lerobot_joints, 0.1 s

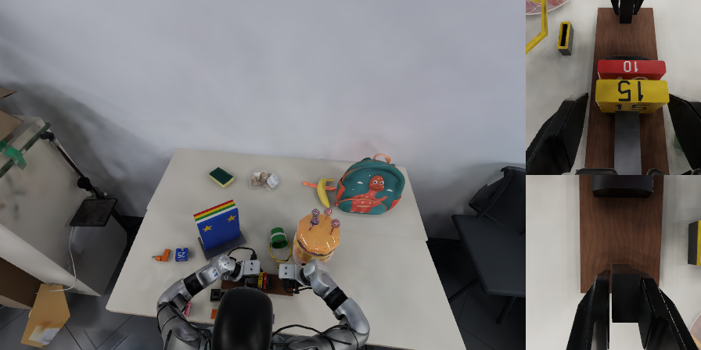R joints -47 -64 39 -13 13 36 67, 254 -134 31, 1 42 -91, 100 -1 0, 14. L joints -52 40 -43 -9 -22 38 -51, 256 -22 38, 0 -76 -65, -100 1 0, 60. Camera -78 -38 1030, 64 3 -77, 8 -100 3
{"right_j1.pos": -47.2, "right_j2.pos": -64.4, "right_j3.pos": 38.7, "right_j4.pos": -12.6, "right_j5.pos": 13.1, "right_j6.pos": 35.9, "right_j7.pos": 67.0, "right_grip.pos": 17, "left_j1.pos": -52.4, "left_j2.pos": 39.8, "left_j3.pos": -43.3, "left_j4.pos": -8.9, "left_j5.pos": -22.2, "left_j6.pos": 38.3, "left_j7.pos": -50.9, "left_grip.pos": 74}

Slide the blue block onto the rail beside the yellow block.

{"right_j1.pos": -47.2, "right_j2.pos": -64.4, "right_j3.pos": 38.7, "right_j4.pos": -12.6, "right_j5.pos": 13.1, "right_j6.pos": 35.9, "right_j7.pos": 67.0, "right_grip.pos": 0, "left_j1.pos": -55.4, "left_j2.pos": 49.0, "left_j3.pos": -40.6, "left_j4.pos": -14.6, "left_j5.pos": -23.6, "left_j6.pos": 39.2, "left_j7.pos": -57.2, "left_grip.pos": 75}
